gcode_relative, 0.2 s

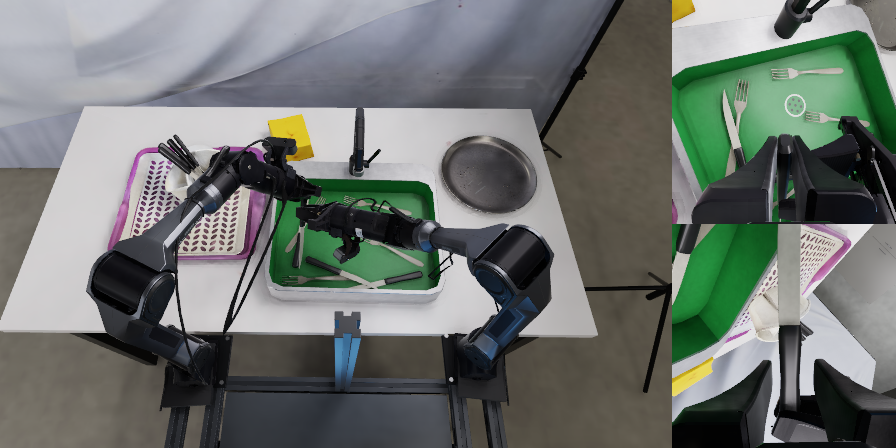R 285 60 177, 42 84 -34, -55 53 64, 31. L 321 65 203, 29 -47 -83, -41 -85 34, 10. Camera -170 3 974, 47 -1 -88, -2 -100 0

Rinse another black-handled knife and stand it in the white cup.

T1 G91 G1 X-8.8 Y-16.9 Z7.1 A0.1 B0.5 C-0.3 S31.5
T2 G91 G1 X0.0 Y0.0 Z0.0 A0.0 B0.0 C0.0 S0.0
